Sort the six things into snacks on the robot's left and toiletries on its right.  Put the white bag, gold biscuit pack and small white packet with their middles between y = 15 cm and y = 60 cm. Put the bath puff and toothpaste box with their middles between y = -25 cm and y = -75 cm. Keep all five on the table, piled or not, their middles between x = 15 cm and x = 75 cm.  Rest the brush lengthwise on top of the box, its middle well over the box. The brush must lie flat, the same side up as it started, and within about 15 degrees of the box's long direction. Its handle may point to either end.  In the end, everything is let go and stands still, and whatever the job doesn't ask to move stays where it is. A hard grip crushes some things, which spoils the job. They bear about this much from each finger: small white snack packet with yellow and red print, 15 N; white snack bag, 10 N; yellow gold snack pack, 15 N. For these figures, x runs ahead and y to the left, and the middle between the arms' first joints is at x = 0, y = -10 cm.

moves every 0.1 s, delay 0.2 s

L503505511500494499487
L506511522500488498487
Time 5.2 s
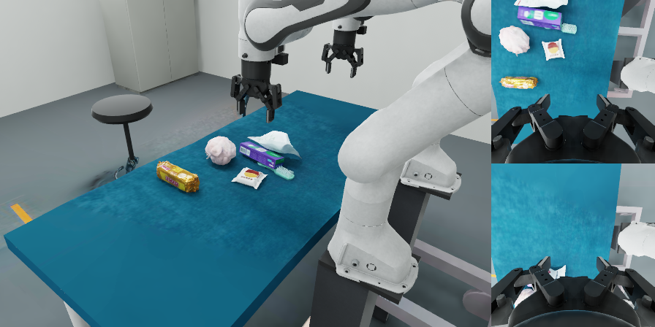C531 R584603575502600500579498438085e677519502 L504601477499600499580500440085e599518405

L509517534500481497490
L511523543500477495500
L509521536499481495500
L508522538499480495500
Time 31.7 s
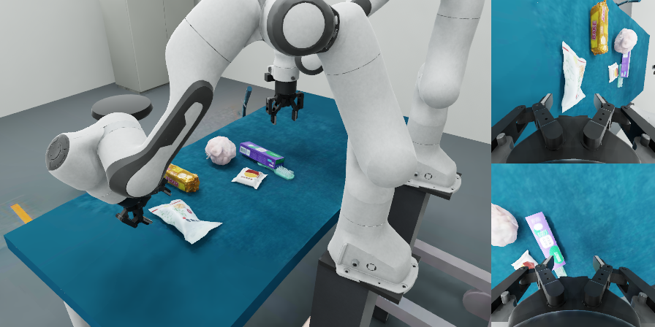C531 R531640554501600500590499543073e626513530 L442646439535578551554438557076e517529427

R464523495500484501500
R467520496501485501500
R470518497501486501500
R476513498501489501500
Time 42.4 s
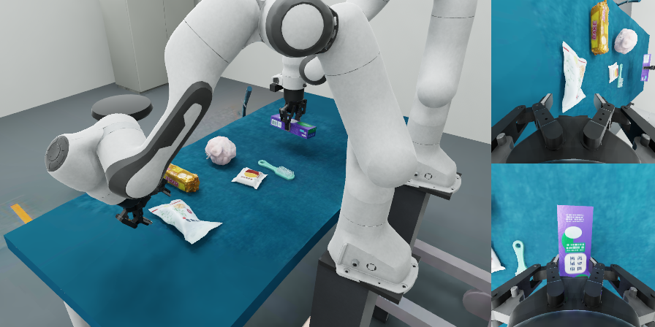C531 R546652573503600502571497570045e625513535 L442646439536578551554438557076e517529427

R533511523498500502490
R528519520498499502490
R520523516498499502490
R514526512499499502490
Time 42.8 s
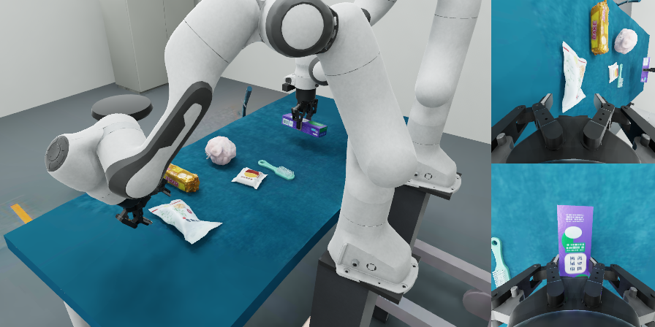C531 R558655580502600501572497570045e628513536 L442646439536578551554438557076e517529427

R506528508
R500527505
R496525504
R494522504
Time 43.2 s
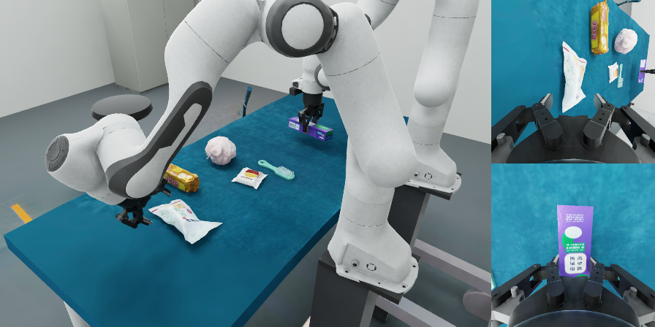C531 R563661582502600501572498570045e627513539 L442646439536578551554438557076e517529427

R494518505
R494516505
R494515506
R493515506
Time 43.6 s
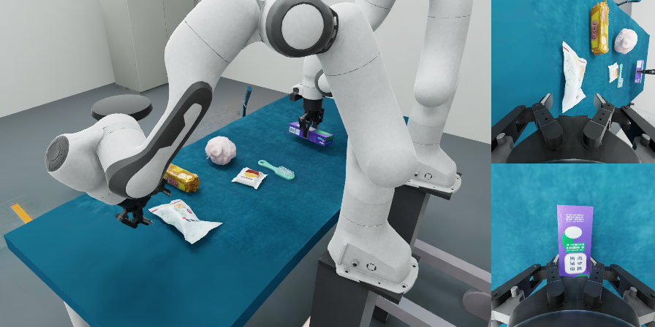C531 R563666581502600501572498570045e623515541 L442646439536578551554438557076e517529427

R493515506
R493512506
R493510507
R493507507
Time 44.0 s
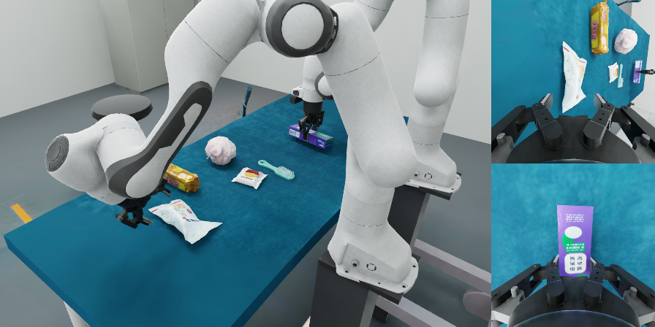C531 R563668581502600501572498570045e621516543 L442646439535578551554438557076e517529427

R492506507
R492505507
R492505507
R493505507
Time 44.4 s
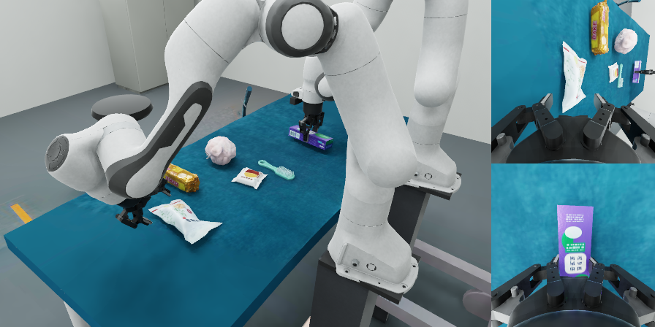C531 R563669581501600501571498570045e620516543 L442646439535578551554438557076e517529427

R495505505
R497503502
R499502500
hold
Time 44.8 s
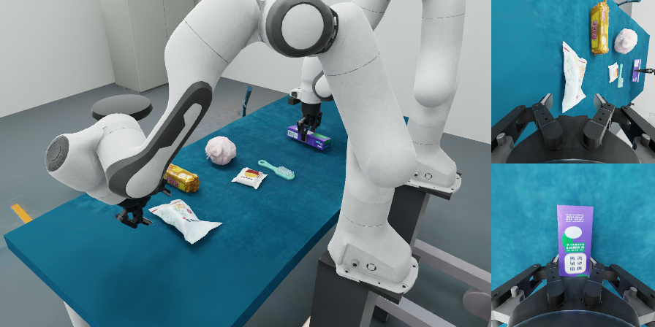C531 R562671583501600500571499570045e618517545 L442646439535578551554438557076e517529427

R500498498
R500497498
R500497498
R500497498
R500497498
R500497498
R501497498
R501498498
R501498498
R502499498
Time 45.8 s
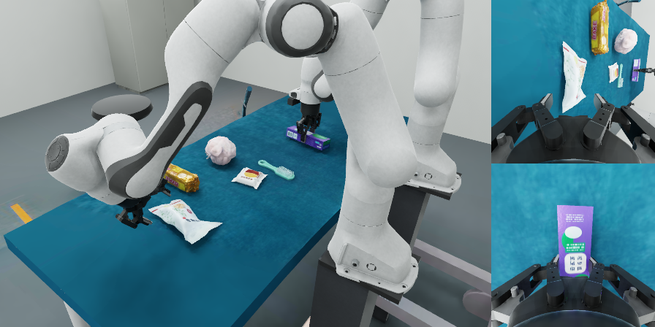C531 R561671583501600501571499570045e618518545 L442646439535578551554438557076e517529427

R502500498
R503500498
R502500499
hold
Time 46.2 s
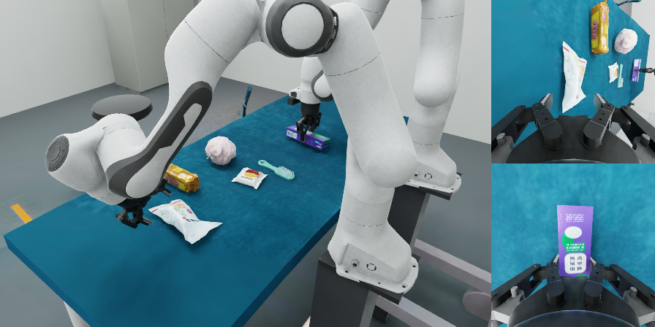C531 R561670583501600501571499570045e618517545 L442646439535578551554438557076e517529427

hold
hold
hold
R500500500499500500528
R500500500499500500528
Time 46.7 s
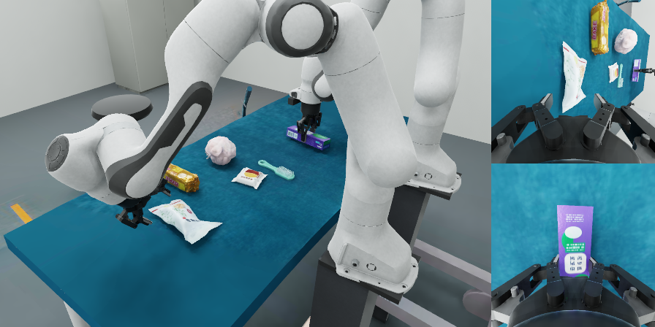C531 R562670583501600500571499570045e618517545 L442646439535578551554438557076e517529427

R500500500500500500528
R501500500500500500519
R501501500500500500510
R502502500
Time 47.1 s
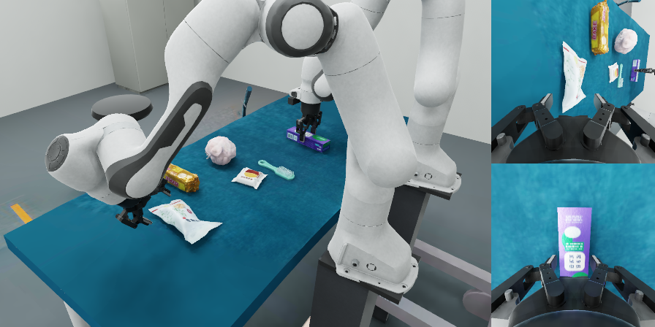C531 R561670583500600500571500570072e618517544 L442646439535578551554438557076e517529427

R502502500
R501501500
R501501501
hold
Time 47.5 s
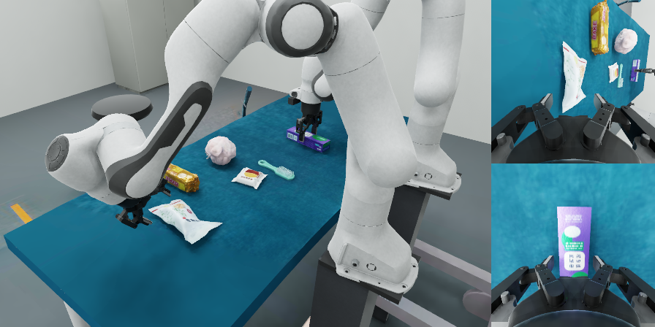C531 R562670583500600500572500570073e618517544 L442646439535578551554438557076e517529427

hold
hold
hold
hold
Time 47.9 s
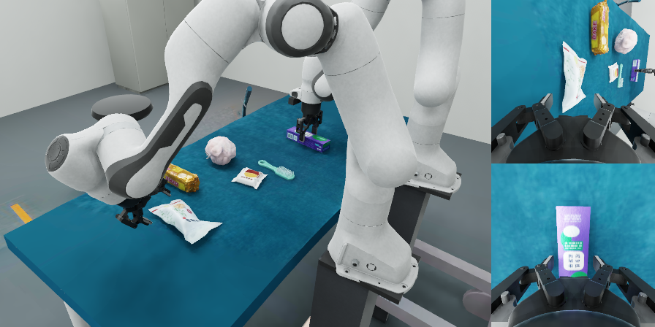C531 R562670583500600500571500570073e620517544 L442646439535578551554438557076e517529427

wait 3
R499489500
R499478500
R499460500
R501445498
R496436486499500499487
R490432475499500499487
R485449463499500499491
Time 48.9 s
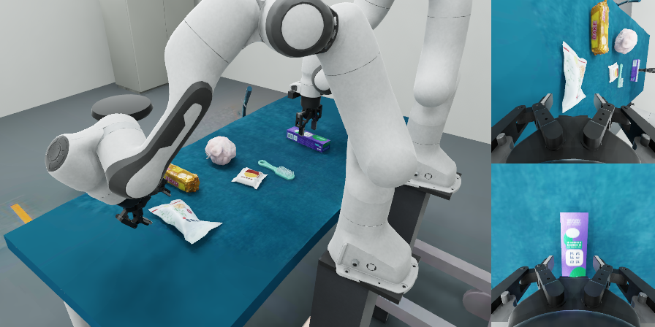C531 R560660583500600500571500570068e626514539 L442646439535578551554438557076e517529427

R480468455
R479484451
R480499450499503498500
R480506452499503498500
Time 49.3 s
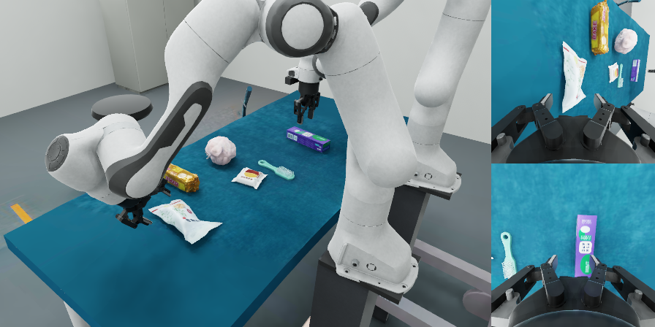C531 R553646571499600501569500573060e635511530 L442646439535578551554438557076e517529427

R480509453499504498500
R478511455498504498500
R476512456498504499500
R472513456499504499500
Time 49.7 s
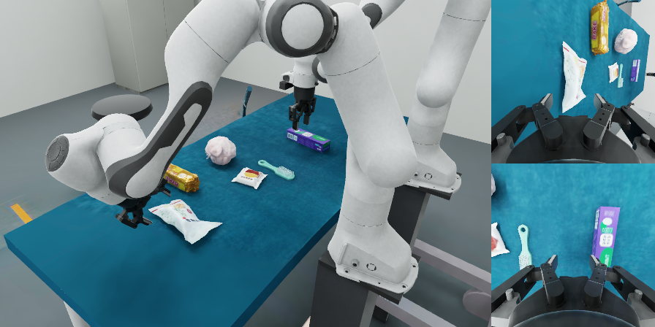C531 R549648558500600501569499573060e634511528 L442646439535578551554438557076e517529427

R469513457499504500500
R467513456499503500500
R468513458499503500500
R475511471500503500500
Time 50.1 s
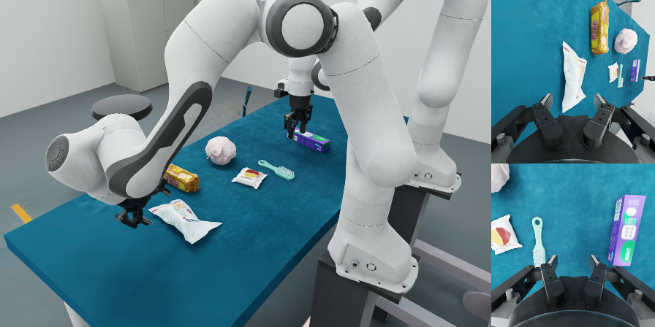C531 R542651545500600500569500572060e629512528 L442646439535578551554438557076e517529427

R477510475500503500500
R479510479501503500500
R479509480
R480508481
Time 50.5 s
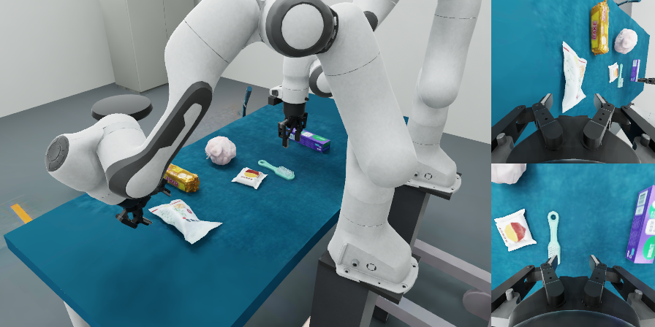C531 R538653536500600499570501572060e625513528 L442646439535578551554438557076e517529427

R483507485
R485507488
R486506490
R487506490
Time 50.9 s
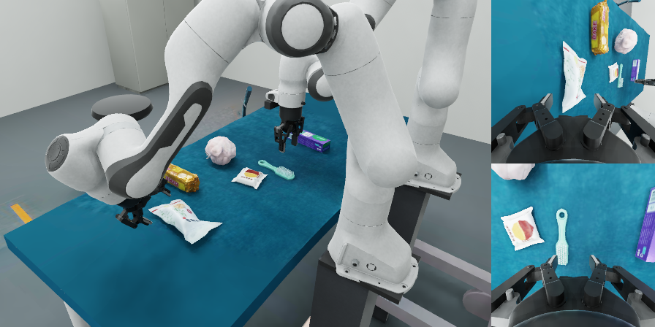C531 R535654532500600499570501572060e622514528 L442646439535578551554438557076e517529427

R487506490
R487505490
R487505490
R488505492
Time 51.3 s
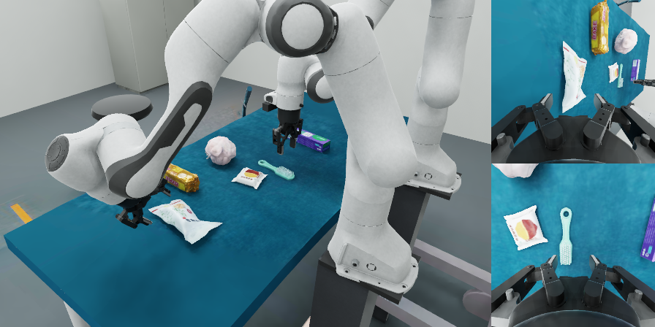C531 R534654530500600499570501572060e620514528 L442646439535578551554438557076e517529427

R490504494
R491504496
R492504498
R492503498
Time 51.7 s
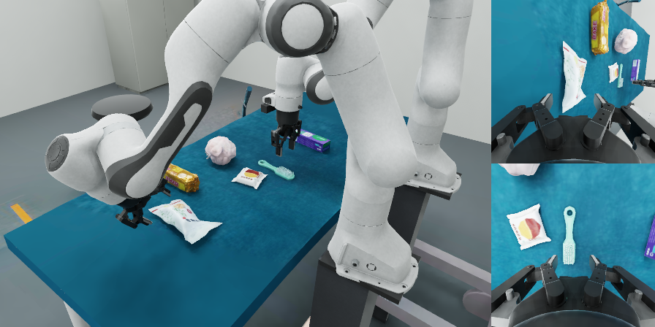C531 R533655528500600499570501572060e619515529 L442646439535578551554438557076e517529427

R492503498
R493503498
R495503499
R497502501
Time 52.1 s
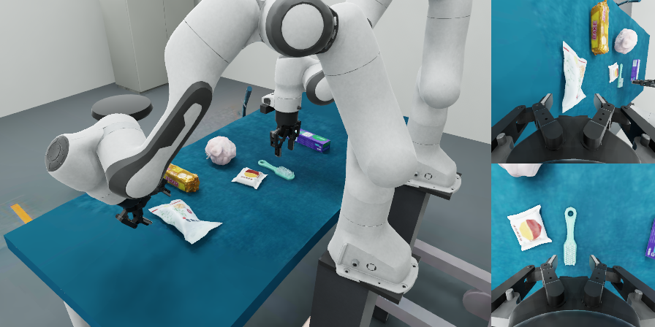C531 R531655527500600500571500571060e618515529 L442646439535578551554438557076e517529427

R499501502
R500499503
R501499502
R501498501
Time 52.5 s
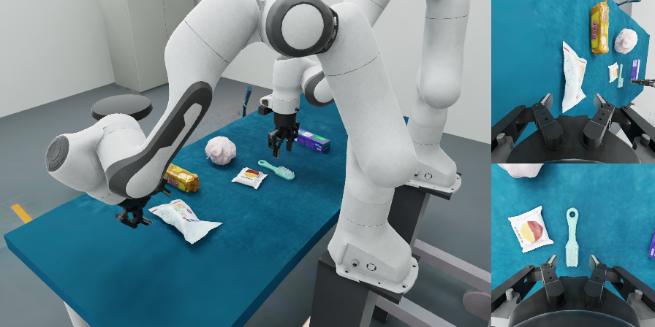C531 R530656528500600500571500570060e617515529 L442646439535578551554438557076e517529427

R501498500
R501498500
R501498500
R501498500
R501498500
R501498500
R501498500
R501499500
R502499500
R502499500
R502500500
R502500500
R503500500
R503501500
R502509498
R502517497
R500526495
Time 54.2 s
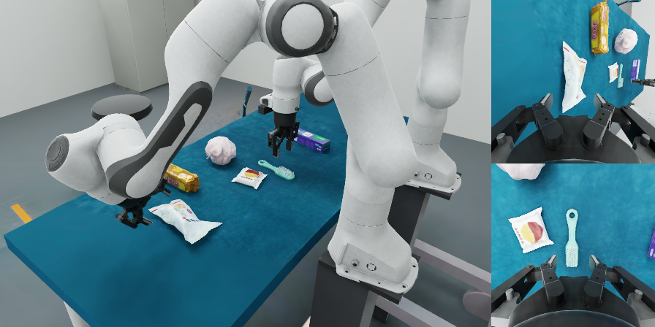C531 R530656528500600500571500570060e617516529 L442646439535578551554438557076e517529427

R498533495
R497534495
R496532497
R495528498
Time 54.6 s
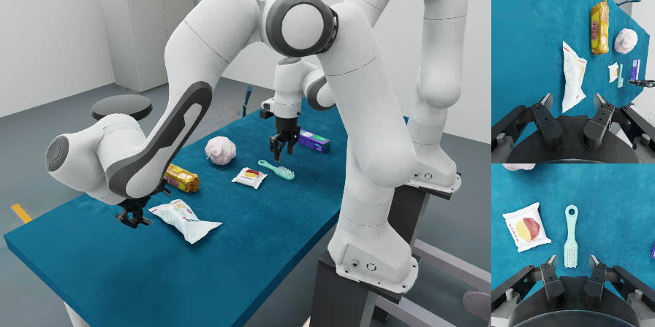C531 R532661527500600501570499572060e614517530 L442646439535578551554438557076e517529427

R494524499
R493520499
R492517498
R492516498
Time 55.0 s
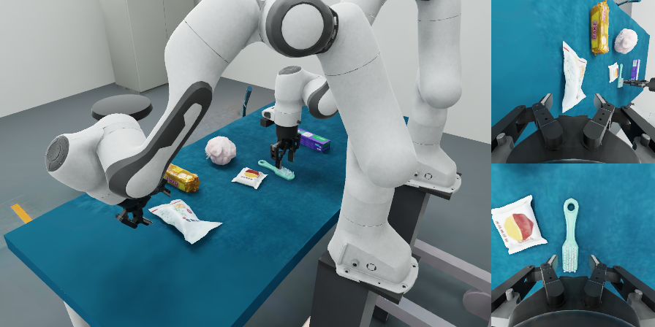C531 R533667526500600501570499572060e609519531 L442646439535578551554438557076e517529427

R491515498
R491516499
R491515499
R491513500
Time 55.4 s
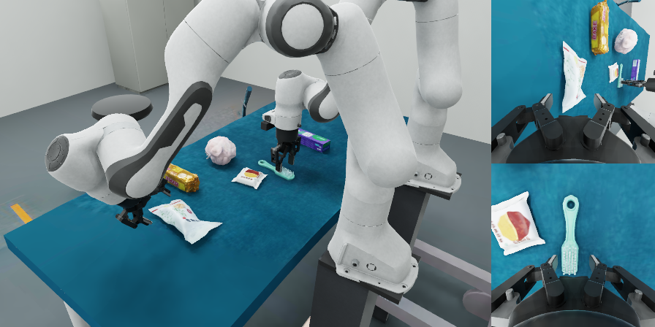C531 R533670526500600501570499572060e607521532 L442646439535578551554438557076e517529427

R491511499
R490508499
R490507499
R491507499
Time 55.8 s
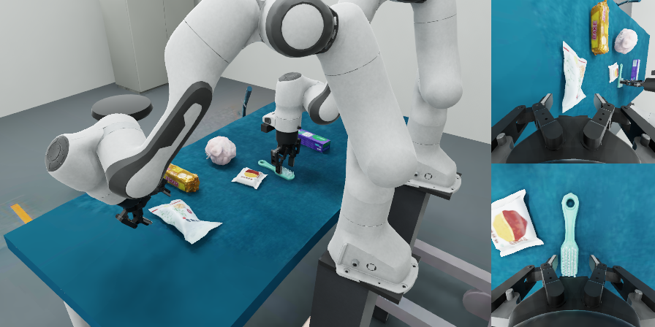C531 R533671526500600501570499572060e605521532 L442646439535578551554438557076e517529427

R491507499
R493507499
R495506500
R497503500
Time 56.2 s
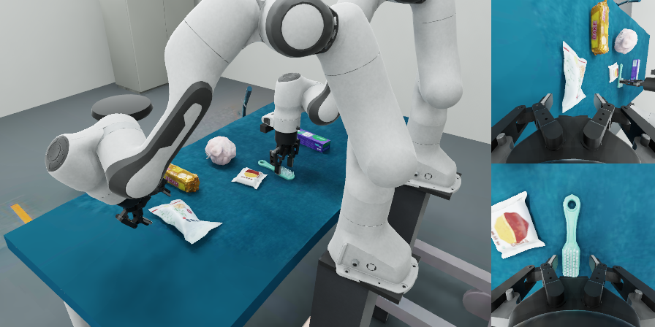C531 R531673526500600500571500571060e604522532 L442646439535578551554438557076e517529427

hold
hold
R500498500
R501498500
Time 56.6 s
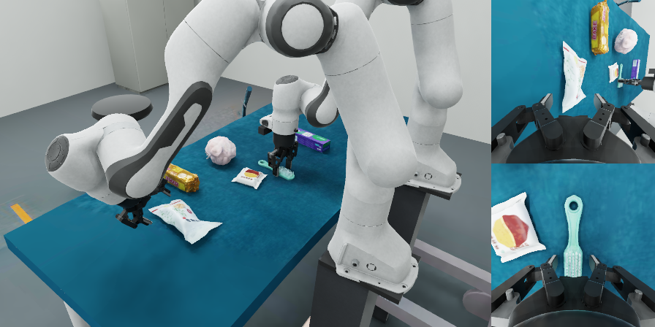C531 R530674526500600500571500570060e603523533 L442646439535578551554438557076e517529427

R501498500
R501498500
R501498500
R501498500
R501498500
R501498500
R501498500
R501498500
R502498500
R502499500
R502499500
R503500500
R503500500
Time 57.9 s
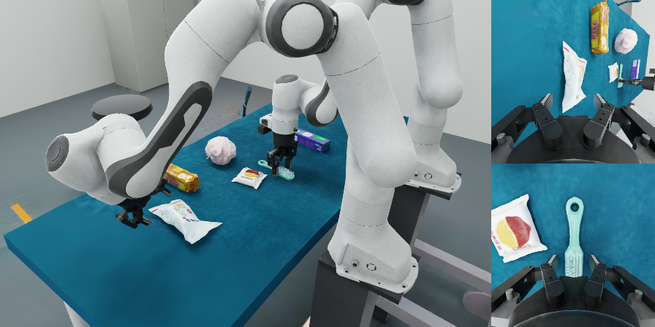C531 R530673526500600500571500570060e603523532 L442646439535578551554438557076e517529427

R503500500500501499460
R502500500500501499460
R501500500499501499460
R501500500499500499460
R500500500499500499464
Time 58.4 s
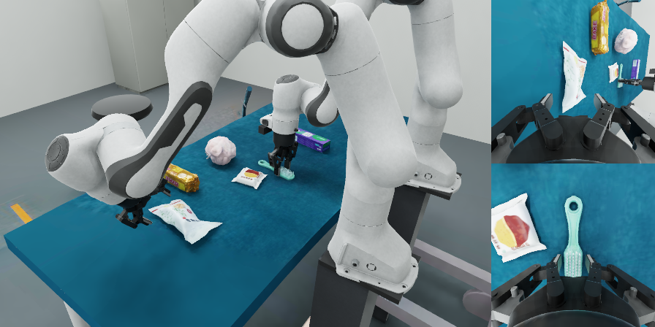C531 R530673526500600500571500570035e603523532 L442646439535578551554438557076e517529427

R501500500499500499466
R501500500499500499466
R500500500499500499466
hold
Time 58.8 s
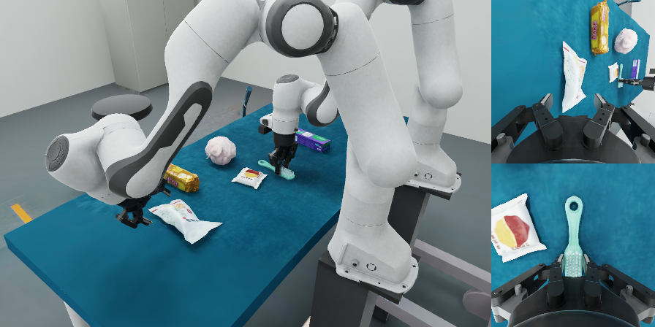C531 R531673526500600500571500570034e603523533 L442646439535578551554438557076e517529427

hold
hold
hold
R499490500
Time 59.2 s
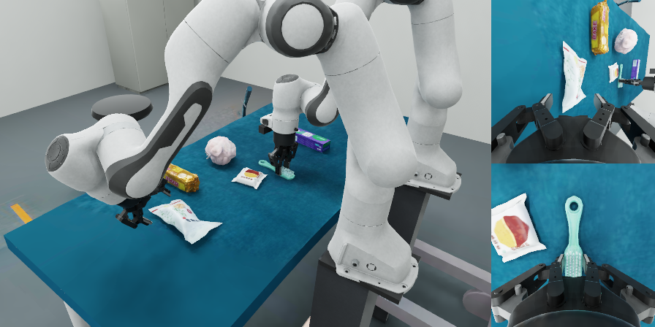C531 R531673526500600500572500570034e604523533 L442646439535578551554438557076e517529427

R499480500
R500464502
R501450506
R510445522
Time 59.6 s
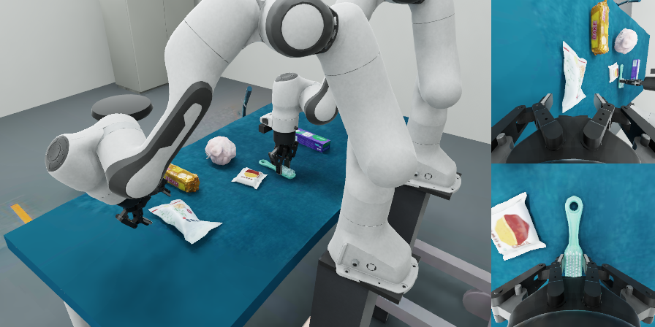C531 R531670526502600499572500570034e607521532 L442646439535578551554438557076e517529427

R521444536502500502490
R529458545502500502490
R534472548
R535483545
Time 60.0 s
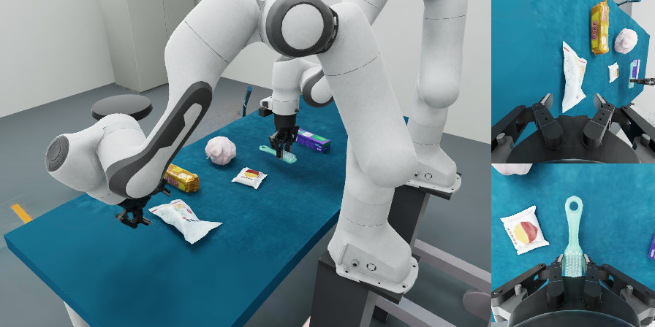C531 R533655533502600499571500570034e618515530 L442646439535578551554438557076e517529427

R526491532
R524494531
R523494533
R525494538
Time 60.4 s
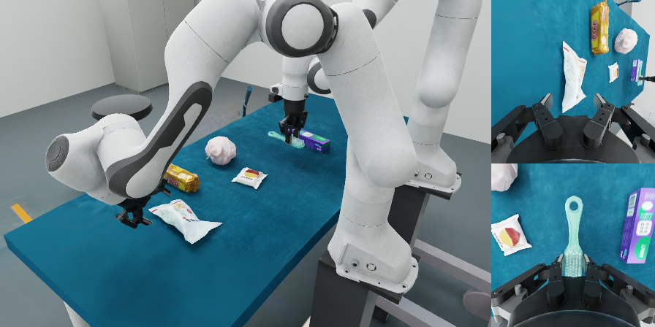C531 R542651546501600499571500570034e628512529 L442646439535578551554438557076e517529427

R521494531
R520494529
R518494525
R517495523
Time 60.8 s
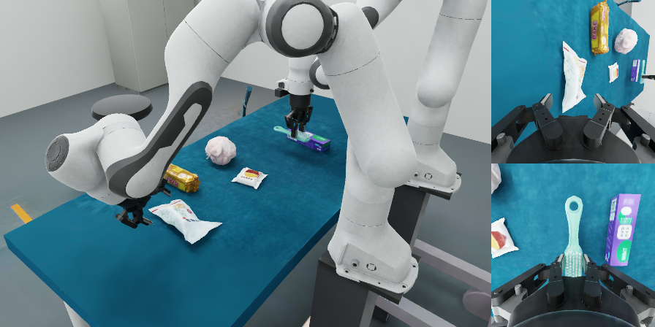C531 R547650554501600499571500570034e631511529 L442646439535578551554438557076e517529427

R515495522
R512496517
R510496514
R508497511
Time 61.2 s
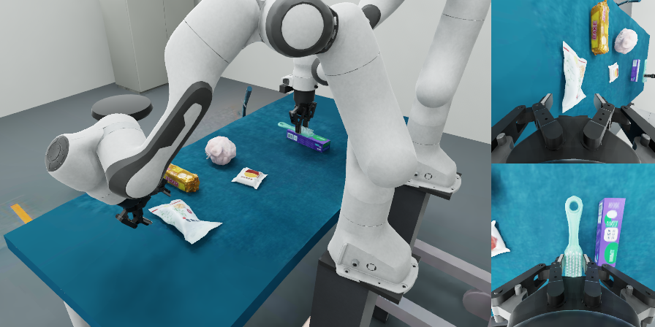C531 R552649561501600499571500570034e634511529 L442646439535578551554438557076e517529427

R508497511501500502490
R508498511
R508498511
R507498511
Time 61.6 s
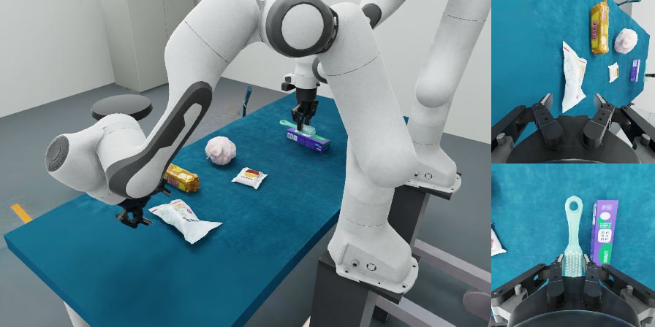C531 R553648563501600499571500570034e635511529 L442646439535578551554438557076e517529427

R506498510
R504498507
R503498505
R502499503
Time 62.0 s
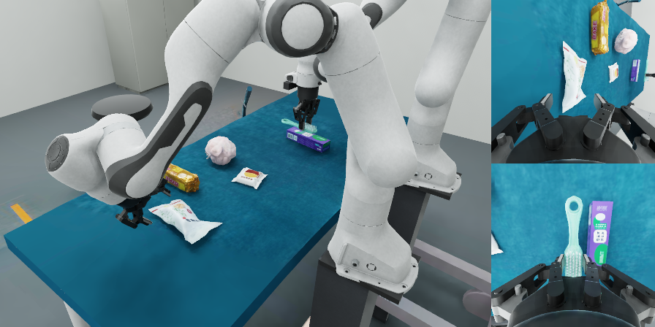C531 R555648565501600499571500570034e636510528 L442646439535578551554438557076e517529427

R502499503
R502499503
R502499503
R501499503
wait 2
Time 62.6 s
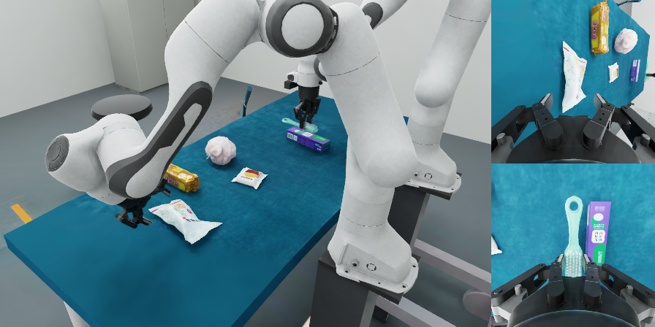C531 R556648566501600500571500570034e637510528 L442646439535578551554438557076e517529427

R498501499
R498501499
R498501499
hold
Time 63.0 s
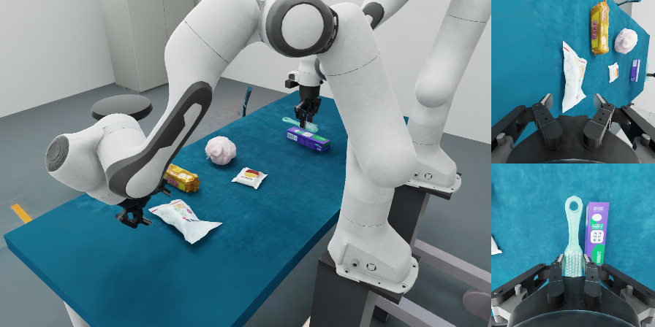C531 R556647566500600500571500570034e637510528 L442646439535578551554438557076e517529427

hold
hold
hold
R506504507
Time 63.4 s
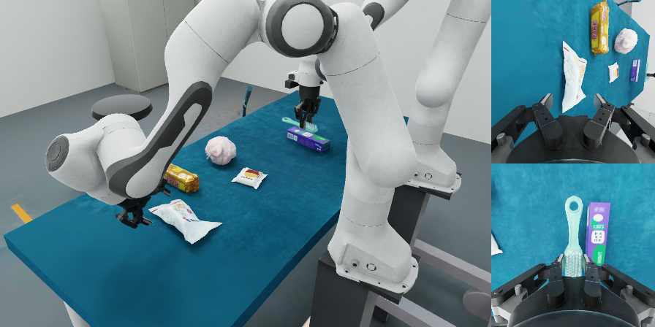C531 R556648567499600500571501570034e638510528 L442646439535578551554438557076e517529427

R513506512
R522511520
R529514526
R523511521
R521514519
R517517516
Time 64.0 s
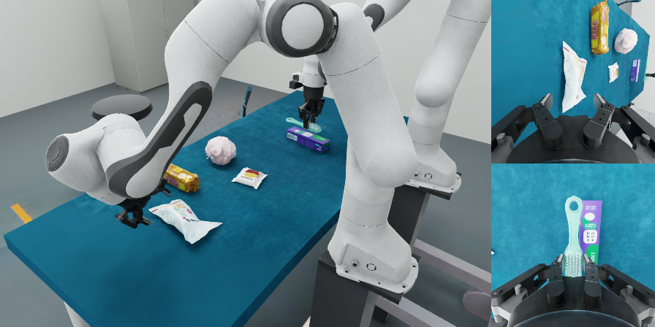C531 R562651572499600500572501569034e638510529 L442646439535578551554438557076e517529427

R515519515
R511516512
R507517510
R503517508
